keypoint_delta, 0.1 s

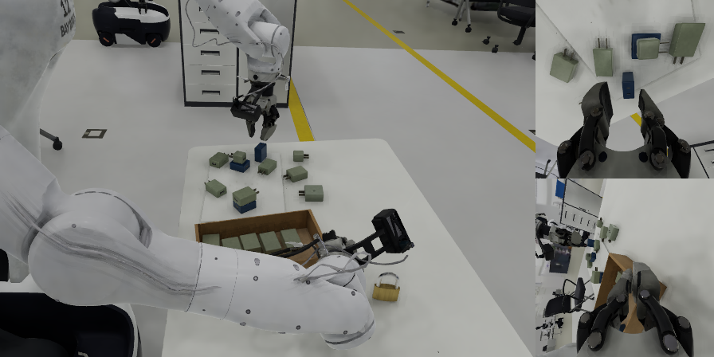R 132 540 589, 18 39 90, 44 79 -43, 0. L -24 522 990, -8 99 -15, -90 0 45, 42. Camera 612, 0 55 83, 100 0 0

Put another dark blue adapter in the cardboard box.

R496506499498503498498503498 L504496518506502501498501505
